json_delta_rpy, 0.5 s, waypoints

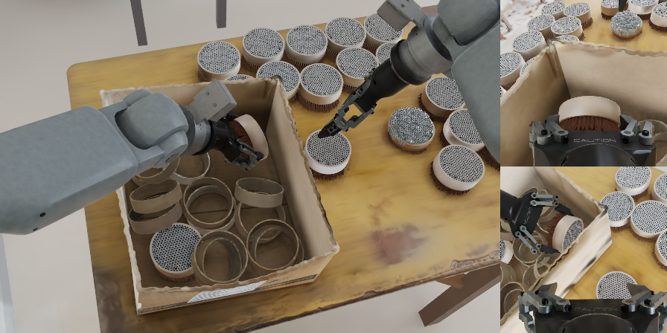R 679 -180 175, 8 44 -90, 81 -55 -19, 101. L 693 -48 96, 46 -50 -73, -83 -53 -16, 80. Camera 169 3 870, 51 -5 -86, -1 -100 6

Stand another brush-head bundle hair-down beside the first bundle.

{"right": {"position": {"x": -53.2, "y": 41.7, "z": 95.2}, "rotation": {"roll": 30.4, "pitch": 4.9, "yaw": -5.5}}, "left": {"position": {"x": -59.3, "y": -14.7, "z": 140.9}, "rotation": {"roll": -11.4, "pitch": -20.6, "yaw": -16.8}, "grip": 0.38}}
